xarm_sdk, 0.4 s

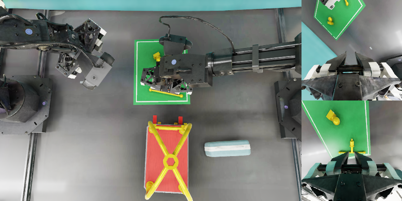R 65 -19 41, 10 -2 -99, -19 -98 0, 15. L 127 194 141, 25 -19 -95, -73 62 -31, 30. Camera -134 3 680, 23 5 -97, 2 -100 -4
right.set_servo_cartesian([64.8, -18.8, 41.4, 179.7, -6.0, -11.0])
right.set_gripper_position(205)
left.set_servo_cartesian([127.3, 194.0, 141.4, -161.9, 1.1, -130.0])
left.set_gripper_position(396)

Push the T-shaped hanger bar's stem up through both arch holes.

right.set_servo_cartesian([67.6, -19.1, 27.4, 179.8, -5.5, -11.1])
right.set_gripper_position(216)
left.set_servo_cartesian([127.3, 193.9, 141.7, -161.9, 1.1, -129.9])
left.set_gripper_position(401)
